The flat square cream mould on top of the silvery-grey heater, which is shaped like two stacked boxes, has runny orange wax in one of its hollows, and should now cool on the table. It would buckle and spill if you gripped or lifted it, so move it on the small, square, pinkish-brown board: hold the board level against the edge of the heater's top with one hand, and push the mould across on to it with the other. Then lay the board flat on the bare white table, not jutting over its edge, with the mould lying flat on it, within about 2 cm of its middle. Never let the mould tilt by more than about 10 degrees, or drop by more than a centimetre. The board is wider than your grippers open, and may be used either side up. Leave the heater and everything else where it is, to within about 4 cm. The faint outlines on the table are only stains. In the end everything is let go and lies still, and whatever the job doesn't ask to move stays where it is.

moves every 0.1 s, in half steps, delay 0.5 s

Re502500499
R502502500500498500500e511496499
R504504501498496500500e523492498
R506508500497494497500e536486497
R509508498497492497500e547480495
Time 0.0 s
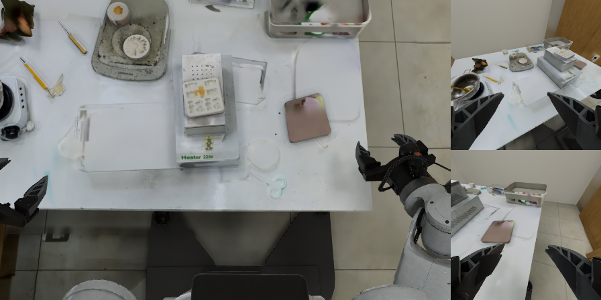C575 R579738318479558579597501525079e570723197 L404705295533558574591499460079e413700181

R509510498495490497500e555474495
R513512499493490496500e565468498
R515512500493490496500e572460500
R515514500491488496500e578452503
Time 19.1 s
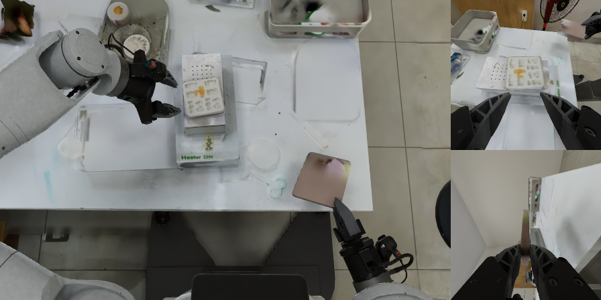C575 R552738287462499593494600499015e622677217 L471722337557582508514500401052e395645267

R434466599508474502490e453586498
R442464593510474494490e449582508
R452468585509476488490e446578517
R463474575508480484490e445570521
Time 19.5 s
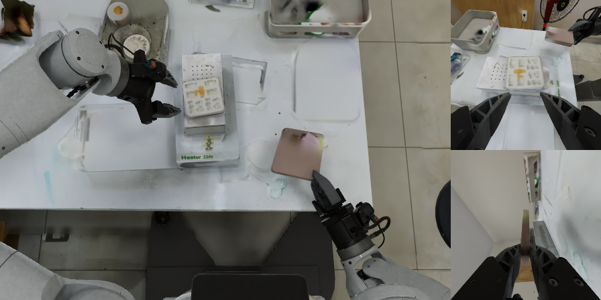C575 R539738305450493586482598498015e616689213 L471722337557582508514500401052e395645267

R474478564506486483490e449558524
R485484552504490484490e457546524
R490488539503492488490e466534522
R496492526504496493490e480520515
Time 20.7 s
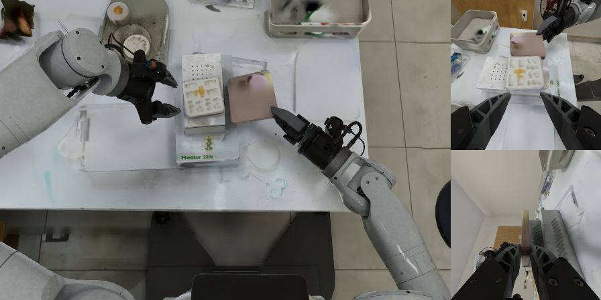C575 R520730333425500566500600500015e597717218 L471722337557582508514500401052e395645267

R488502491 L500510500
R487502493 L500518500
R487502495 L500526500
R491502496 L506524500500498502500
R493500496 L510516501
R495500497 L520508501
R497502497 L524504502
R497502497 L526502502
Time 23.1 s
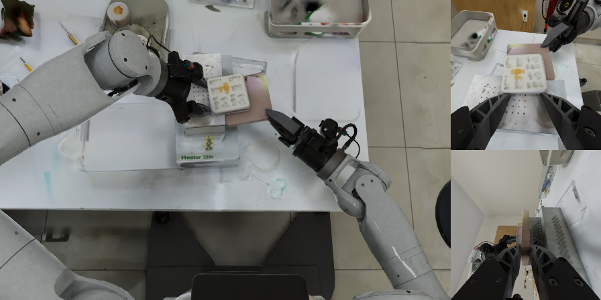C575 R517730331425500566500600500015e596717217 L488727339557582508515499401052e403645277

L512502501
L510502501
L508500502
L508500502
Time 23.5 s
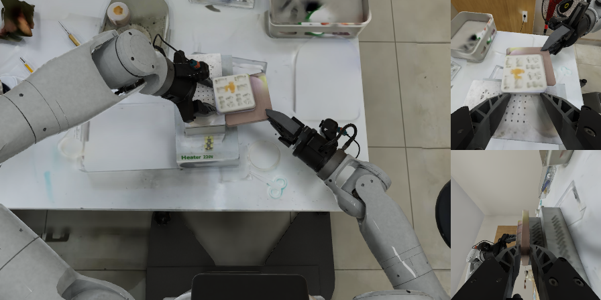C575 R517730331425500566500600500015e596717217 L490727339557582508515500401052e405644278

L508502502e509488504
L508502502e509488504
L503500503
L503498503
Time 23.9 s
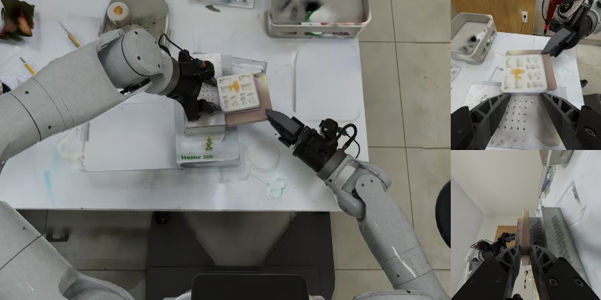C575 R517730331425500566500600500015e596717217 L492727340557582508515500401052e406644280

L505498503
L505500503
L505500503
L506500501
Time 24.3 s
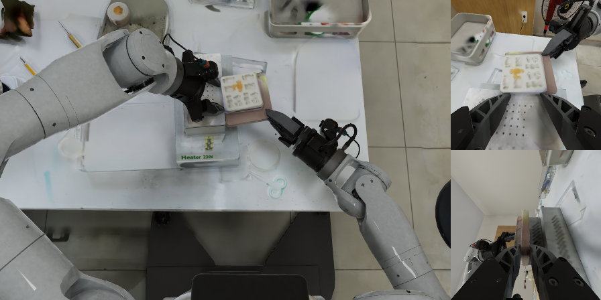C575 R517730331425500566500600500015e596717217 L494728340557582508514499401052e408643280

L506500501
L506500501
L508502502
L506502501
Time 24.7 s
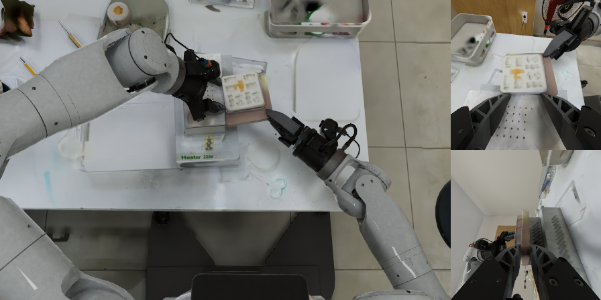C575 R517730331425500566500600500015e596717217 L495727340557582508515500401052e408642281

Le506490501
Le506490501
hold
hold
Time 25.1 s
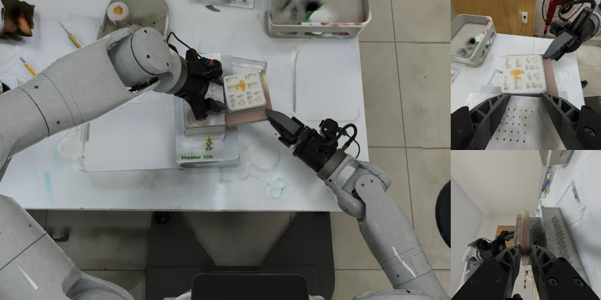C575 R517730331425500566501600500015e596717217 L496727340557582508515500401052e409642281

hold
hold
hold
hold
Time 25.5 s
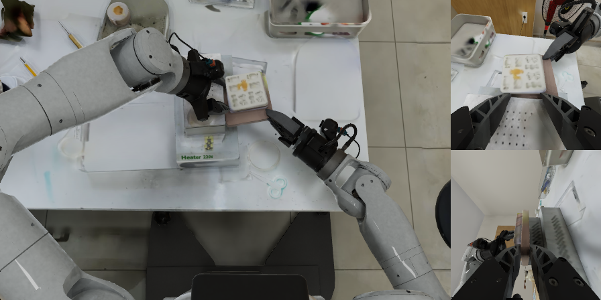C575 R517731331425500566501600500015e596717217 L496728340557582508515499401052e410641282

L498496500
L494494499
R504500499 L486488497
R509500496 L479484495
R517502492500502500490 L476482496500498500504
R522502487 L476482496
R521506483499504498490 L476482496500500500505
R519508482 L476482496
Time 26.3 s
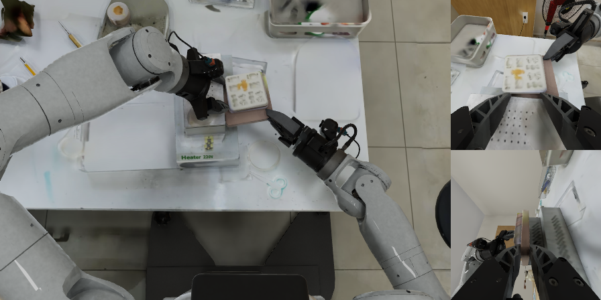C575 R517730331425500566500600500015e596717217 L496726340557582508515500401052e409641281

R516508477500504500490 L476482496500500500505
R514508477 L477482494
R513510474 L477482494500500500505
R514510477500504498490 L476482496
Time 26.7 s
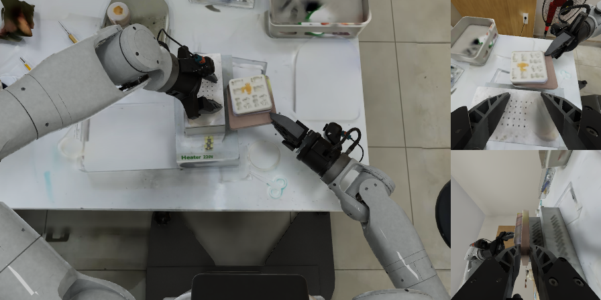C575 R520731328425500567500600500015e597715214 L491722340557582509515500401056e406639278

R514510477 L476482496
R513510474 L476482496
R514510477499504498490 L476482496500498502506
R514510477 L476482496500498502506
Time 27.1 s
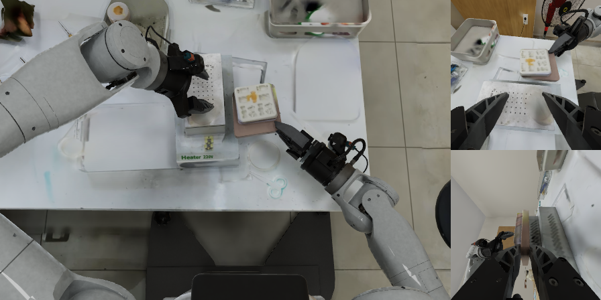C575 R522732323426499568499600500015e599713209 L487719339557582509515500401062e403638274

R513508474 L483484496
R514510477500504500490 L486490497
R514510477 L493496496
R513510474 L495500497
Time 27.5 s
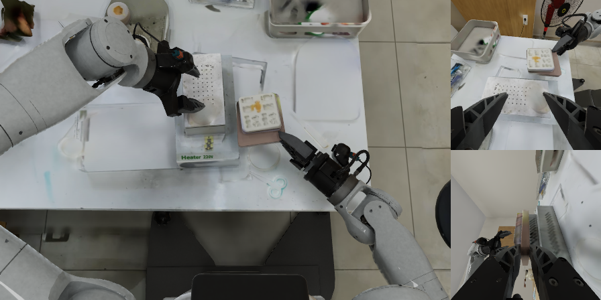C575 R525733318428500569500600500015e600710205 L482715338556582509515500401066e401637271

R513510474500504498490
R512510476
R512510476
R514510477499502498490
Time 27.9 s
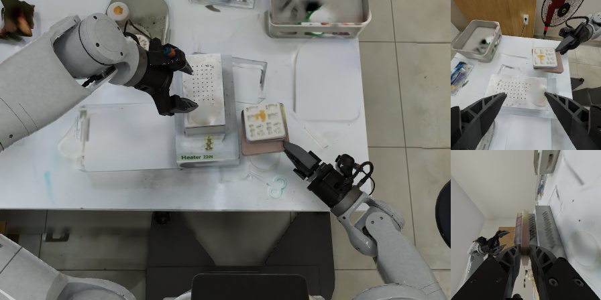C575 R527735313429499570499600500015e601707200 L480712338556582509516501401068e400636269

R513510474499504498490
R513508474
R513510474
R512510476500504498490
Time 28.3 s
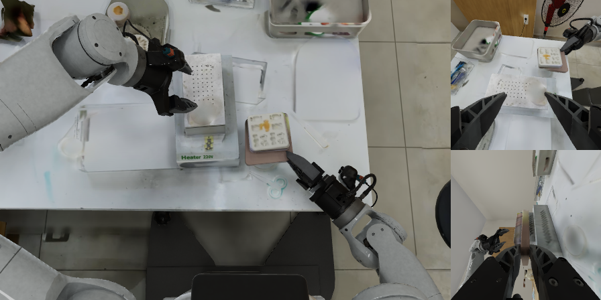C575 R529736308430499571499600500015e601704196 L479712338556582509516500401068e399636269

R512510476
R513510474
R514510477498504500490
R514512477
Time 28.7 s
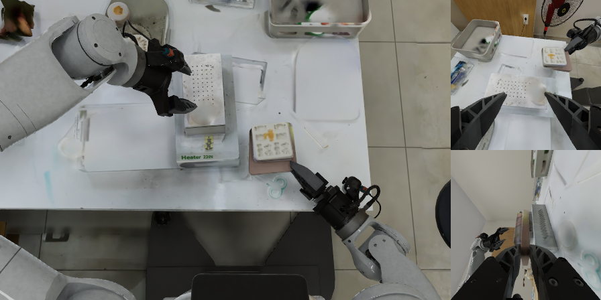C575 R531737303431500573500600500015e602700192 L479712338556582509516500401068e399636269

R512512476
R512512476500502498490
R512518478
R511520480499504498490
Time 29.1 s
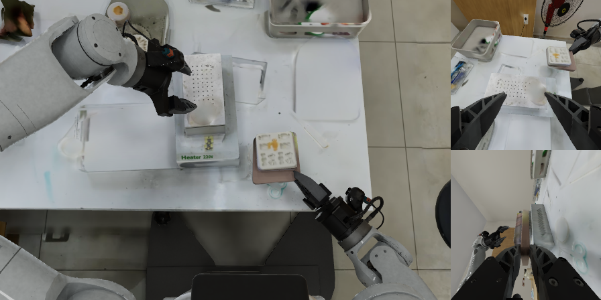C575 R533739298433500574500600500015e602697189 L479712338556582509516500401068e399636269

R511524482
R509526482500504500490
R509528482
R508528484
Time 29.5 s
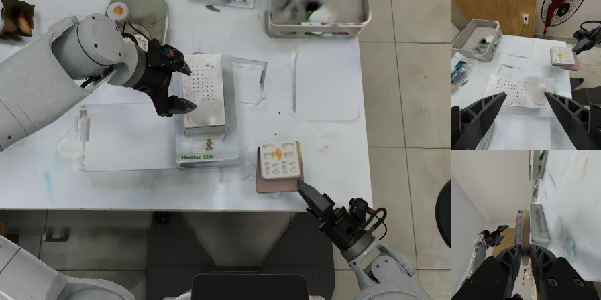C575 R535741293433499575499600500015e601695186 L479712338556582509516500401068e399636269

R510526484499504498490
R508526484
R506526483
R508528484498502500490
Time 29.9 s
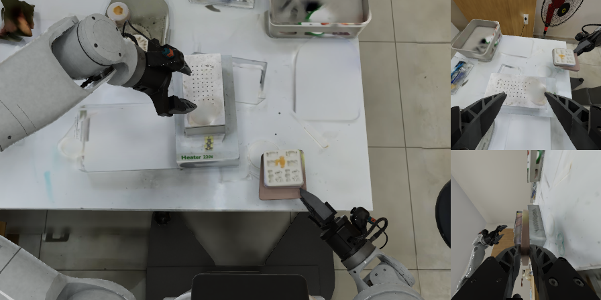C575 R536745289435499576499600500015e600694184 L479712338556582509516500401068e399636269

R508524485
R507524487500504498490
R506516491
R504516491
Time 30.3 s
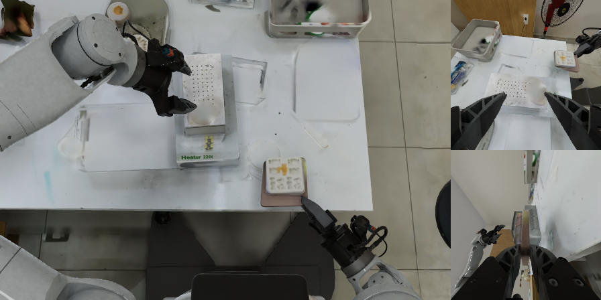C575 R538749286436500577500600500015e599695183 L479712338556582509516500401068e399636269

R504516491
R504518491
R503510495
R503512495500502500490
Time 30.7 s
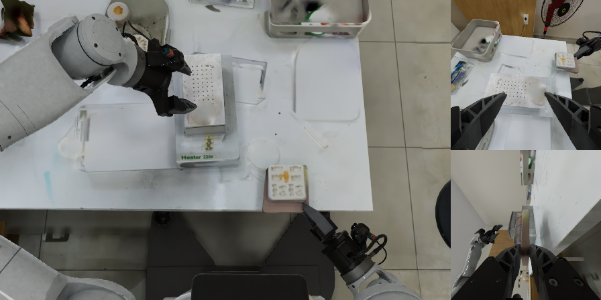C575 R539753283438500578500600500015e598696183 L479712338556582509516500401068e399636269

R503514495
R503516495
R503512497
R503510497
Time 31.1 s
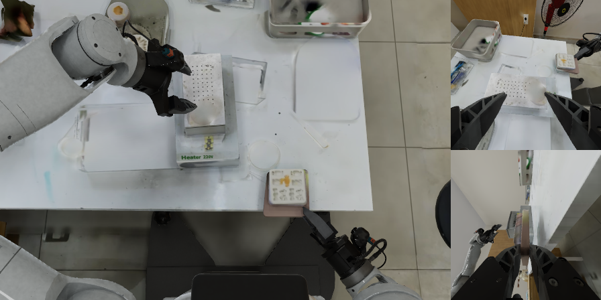C575 R539756281438500578500600500015e597696183 L479712338556582509516500401068e399636269

R502510499
R502510500
R502510500
R502508499
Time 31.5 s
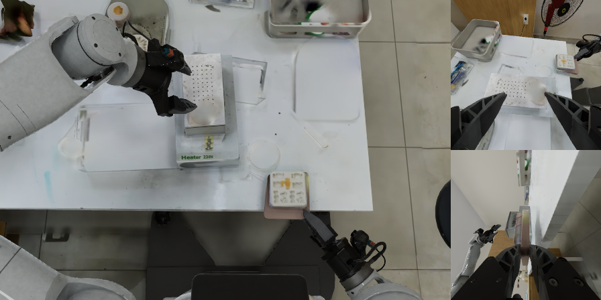C575 R540758280439500579499600500015e596697183 L479712338556582509516500401068e399636269

R500508498
R500508500
R500508500
R502506500
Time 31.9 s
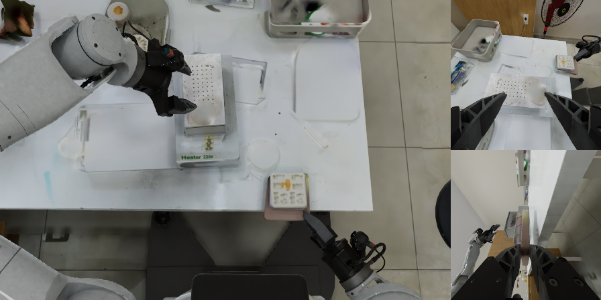C575 R540759280439500579499600500015e596698183 L479712338556582509516500401068e399636269

R502508499
R500508500
R500510500
R500508500
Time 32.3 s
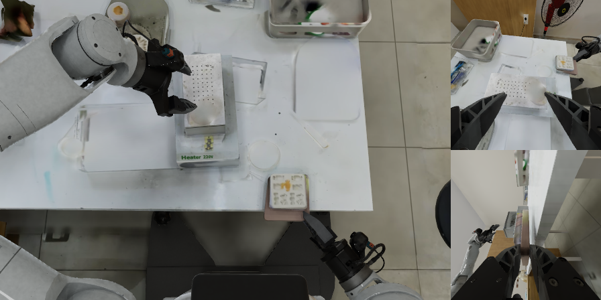C575 R540760280439500579499600500015e595699183 L479712338556582509516500401068e399636269

R500508500
R500506500
R500506500
R500506500
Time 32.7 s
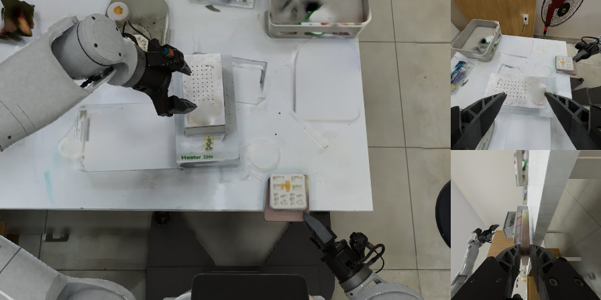C575 R540761280439500579499600500015e595699183 L479712338556582509516500401068e399636269

R500504500
hold
hold
R500502500500502498514
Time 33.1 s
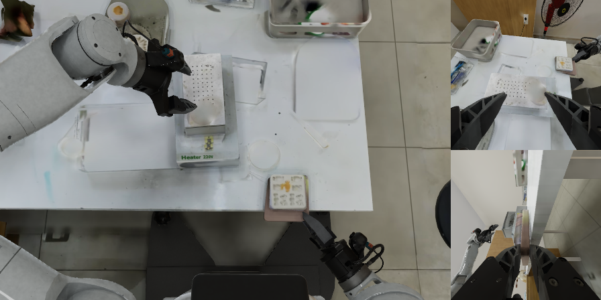C575 R540762280439500579499600500015e595700184 L479712338556582509516500401068e399636269

R500502500500502498513
R500502500498500500510
R502504499
R502506499
R502506499
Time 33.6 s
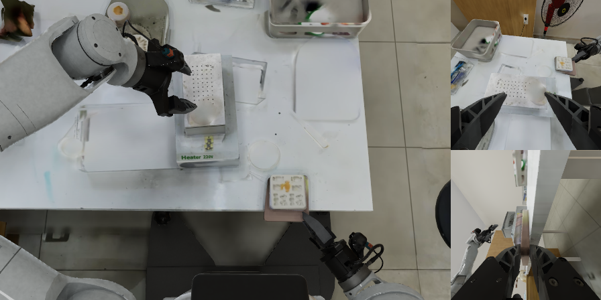C575 R540763280439500579500600500016e595700184 L479712338556582509516500401068e399636269

R500506494499504498507
R497508489499508498507
R490510483498510500515
R486512480498512500512
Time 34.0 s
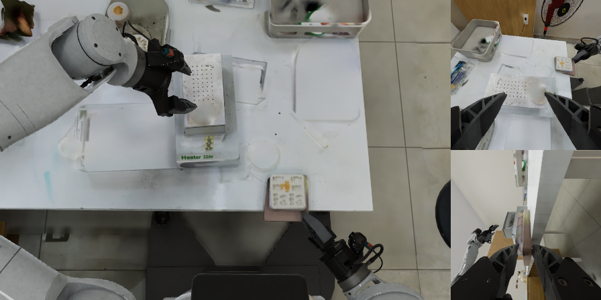C575 R540762280439499579499600500026e594700183 L479712338556582509516500401068e399636269

R485512478498514500516
R487510478498514500511
R486514482498514500511
R485516486498514500506
R482522489498514500500
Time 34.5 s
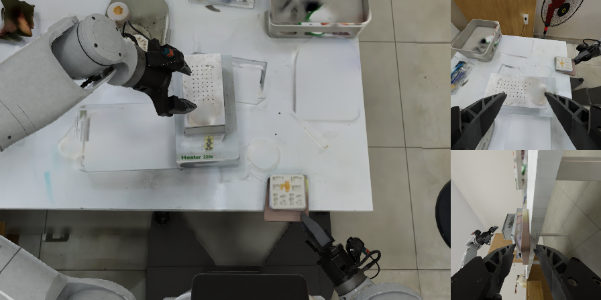C575 R539763278445500584500600500044e591700180 L479712338556582509516500401068e399636269

R481526493498514500500
R484524498498512500500
R487520503500510500500
R493514511
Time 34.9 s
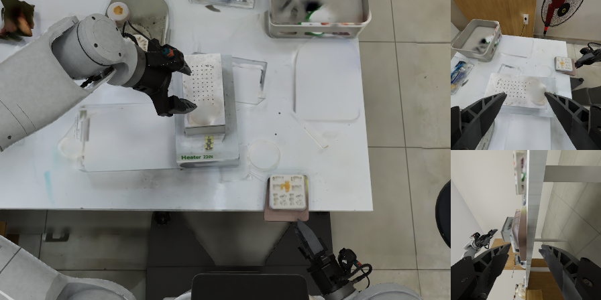C575 R536765275454500589500600500059e585701176 L479712338556582509516500401068e399636269

R498508518
R500506523
R502504525
R501504529
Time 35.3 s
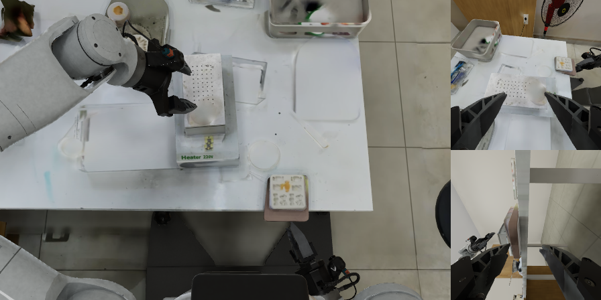C575 R533769274462500593500600500059e579704175 L479712338556582509516500401068e399636269

R500502531
R502502532
R503502530
R504502524
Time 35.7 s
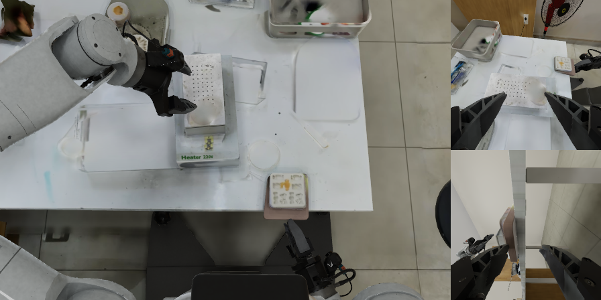C575 R532769278463500593499600500059e577706177 L479712338556582509516500401068e399636269

R503502519
R503504505
R502504492
R503504480
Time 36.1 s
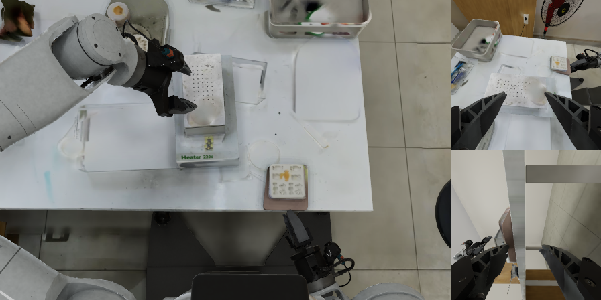C575 R532770284463500593499600500059e577708179 L479712338556582509516500401068e399636269

R503506472
R502506469
R501506471
R501504471
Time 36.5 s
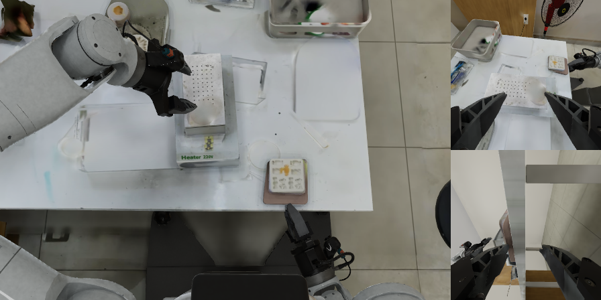C575 R532769286463499593499600501059e577709179 L479712338556582509516500401068e399636269

R501502471
R500496475
R499490479
R501484482499500498507
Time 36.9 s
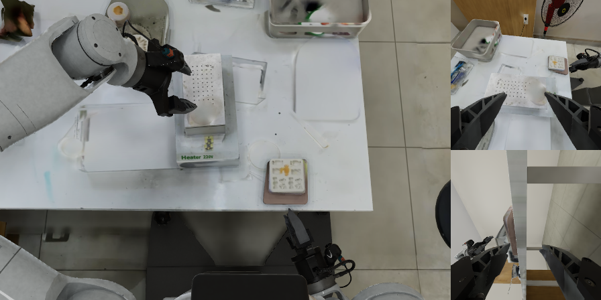C575 R532769281463499593499600501059e577707177 L479712338556582509516500401068e399636269

R501482482499500498507
R502484482499500498506
R502484484
R503488488
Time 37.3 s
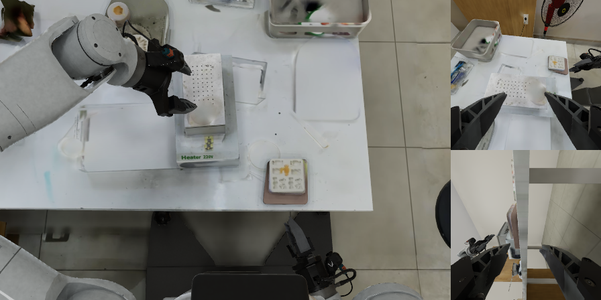C575 R532767276463499593499600501059e578704175 L479712338556582509516500401068e399636269

R502494490
R504500493
R503504497
R502504499
